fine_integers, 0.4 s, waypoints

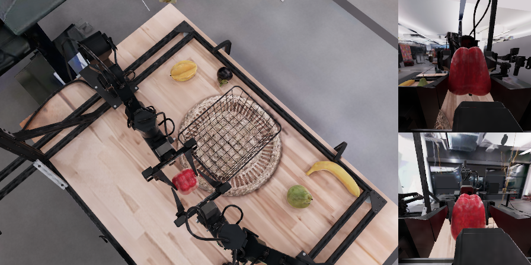R -71 -10 248, 14 99 10, 99 -14 1, 80. L -70 2 221, -14 -98 10, -99 14 0, 64. Camera -141 -138 1179, 20 21 -96, 72 -70 -1
-7113,-965,24840,-12282,-10791,-13728,7980,-6955,183,22111,10385,-11943,11389,6435

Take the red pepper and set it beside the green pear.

-7163,-931,24832,-12222,-10729,-13732,1551,-6930,174,22116,10386,-11937,11395,2330
